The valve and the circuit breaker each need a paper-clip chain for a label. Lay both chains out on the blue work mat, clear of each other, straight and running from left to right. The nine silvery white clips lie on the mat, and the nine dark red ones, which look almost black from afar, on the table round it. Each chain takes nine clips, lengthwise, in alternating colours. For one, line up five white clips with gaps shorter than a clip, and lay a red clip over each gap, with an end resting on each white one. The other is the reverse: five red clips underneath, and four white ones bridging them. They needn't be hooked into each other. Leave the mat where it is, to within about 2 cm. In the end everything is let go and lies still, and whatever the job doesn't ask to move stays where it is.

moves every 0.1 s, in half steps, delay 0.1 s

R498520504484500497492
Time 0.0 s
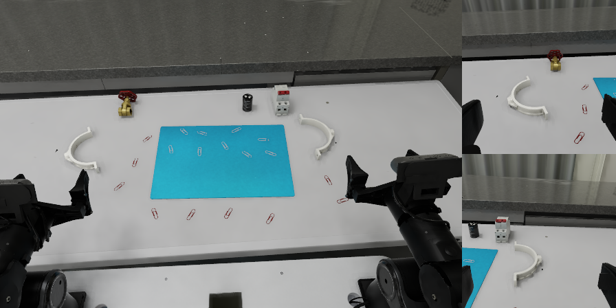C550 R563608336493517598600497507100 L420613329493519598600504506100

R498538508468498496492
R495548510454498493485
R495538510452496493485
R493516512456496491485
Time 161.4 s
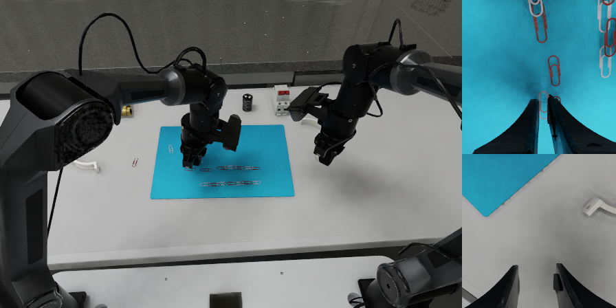C550 R549628351500600497563503577026 L478645363490599503486502401009

L501502482494470504492
L501496486494484502492
L501494486494494502492
L499492486494496504492
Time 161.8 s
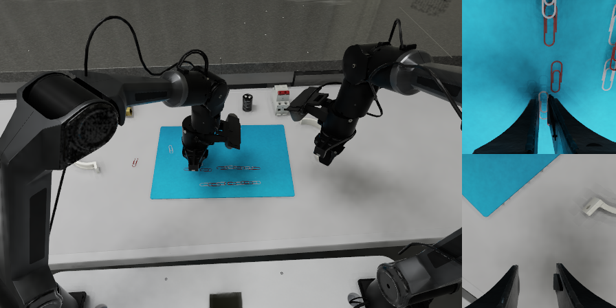C550 R549628351500600497563503577026 L478646362490599502499502400009

L499492488494498504492
L499492488494498504492
L499494488494498504492
L499496488
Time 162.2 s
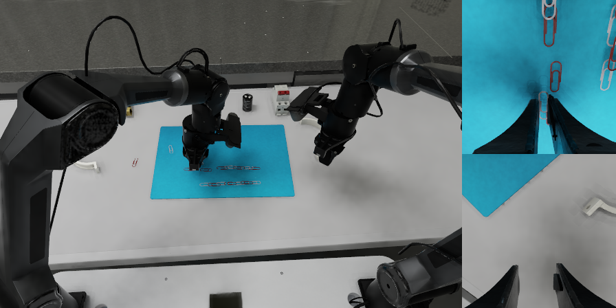C550 R549628351500600497563503577026 L478646362489599501500501400009

L498498492
L498500496
hold
hold
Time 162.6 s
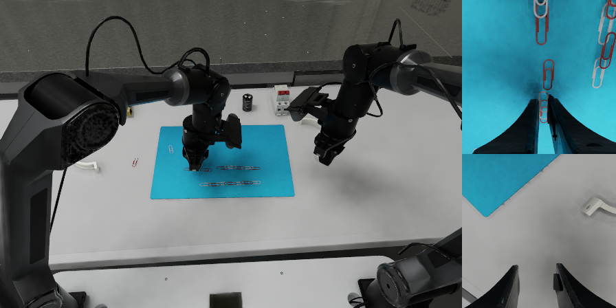C550 R549628351500600497563503577026 L478645361488599499501499400009

hold
L502506500
L502512500
L502516500
L502512500
L504510500
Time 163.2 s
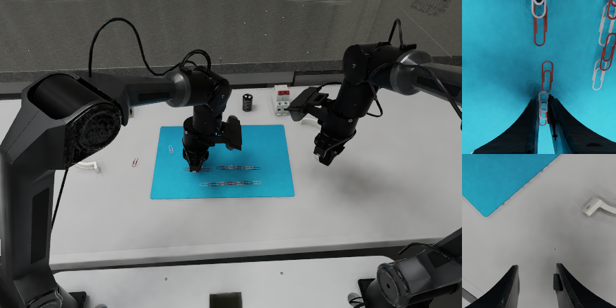C550 R549628351500600497563503577026 L478647360488599498501498400009

L502506500
L502506500
L500506502
L500506502
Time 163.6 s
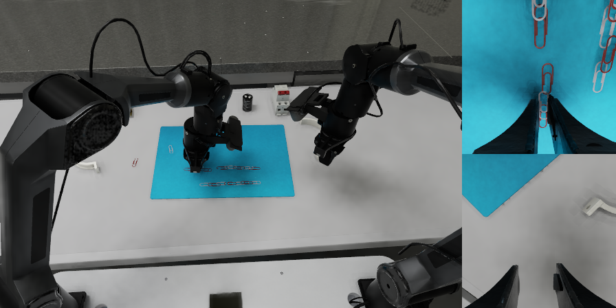C550 R549628351500600497563503577026 L478647361488599498501498400009

L500506500
L500504500
hold
hold
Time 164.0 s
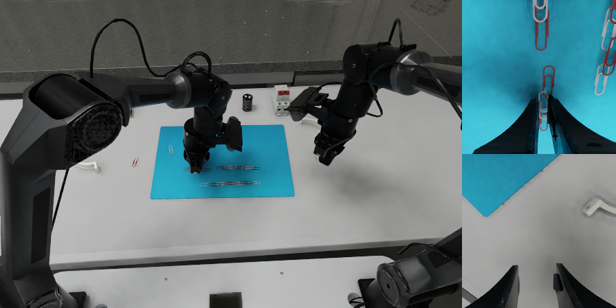C550 R549628351500600497563503577026 L478648361488599499501499400009

hold
L500500500500500500514
L500500500500500500508
hold
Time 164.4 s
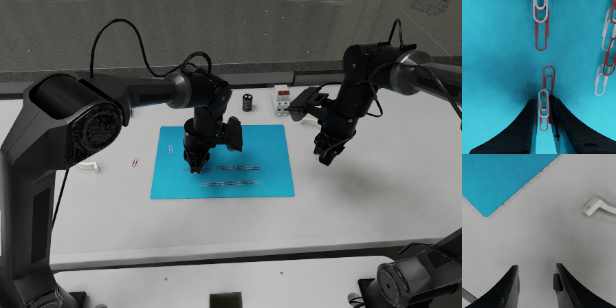C550 R549628351500600497563503577026 L478648361488599499501499400011

hold
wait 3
L500484500
L500468500
L487464511502484498511
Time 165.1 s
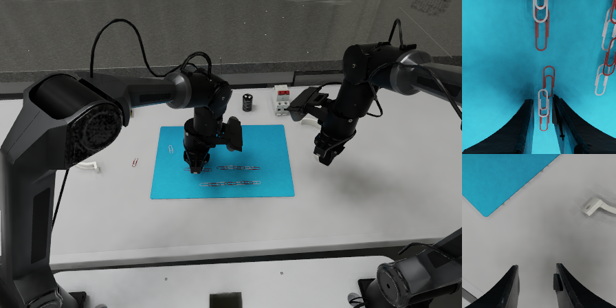C550 R549628351500600497563503577026 L478648361488599499501499400016

L475462522504470496511
L466468532506456494506
L460472536506452494500
L462476534504450496500
